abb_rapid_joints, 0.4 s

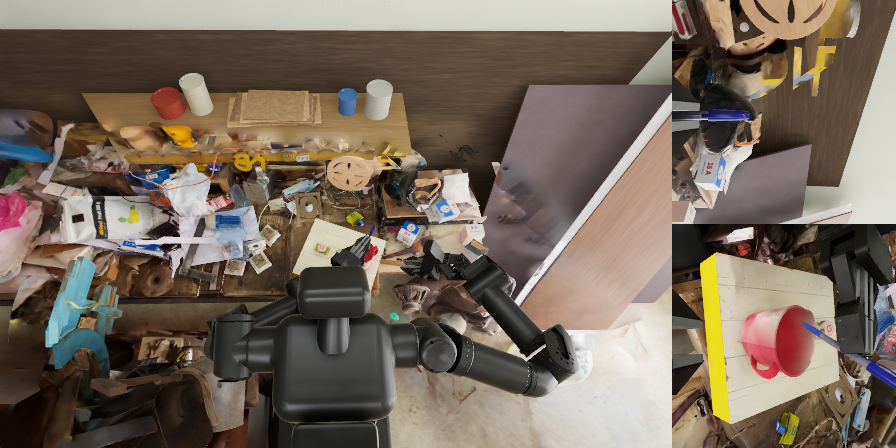R joints 57 -69 -37 -130 -41 21 43, 324 -269 163, 31 70 -64, 91 -41 -1, 20. L joints -15 25 -63 -117 22 6 28, 393 -125 223, 77 -63 8, -64 -77 2, 7. Camera -149 12 1321, 49 -3 -87, -2 -100 2
T_ROB_R: MoveAbsJ [56.6,-69.1,-36.9,-129.6,-41.0,20.5,42.8], vmax, fine, tool0;
T_ROB_R: g_MoveTo 20.2;
T_ROB_L: MoveAbsJ [-15.0,24.6,-63.2,-116.6,21.9,5.6,28.2], vmax, fine, tool0;
T_ROB_L: g_MoveTo 7.0;

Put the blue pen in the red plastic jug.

T_ROB_R: g_MoveTo 19.9;
T_ROB_L: MoveAbsJ [-13.9,24.0,-64.1,-111.7,20.4,0.9,27.0], vmax, fine, tool0;
T_ROB_L: g_MoveTo 0.0;
